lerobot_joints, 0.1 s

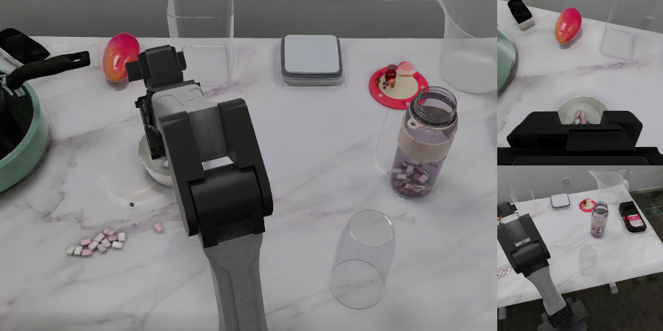R joints 0 112 75 -19 0 0, 453 -2 35, 57 0 -82, -1 -100 -1, 24. Camera -285 103 941, 59 -19 -79, -31 -95 0
{"j1.pos": -0.3, "j2.pos": 111.7, "j3.pos": 75.3, "j4.pos": -18.8, "j5.pos": 0.0, "j6.pos": 0.3, "grip.pos": 32}

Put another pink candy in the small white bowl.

{"j1.pos": 0.6, "j2.pos": 105.4, "j3.pos": 83.0, "j4.pos": -34.2, "j5.pos": 0.1, "j6.pos": -6.9, "grip.pos": 32}
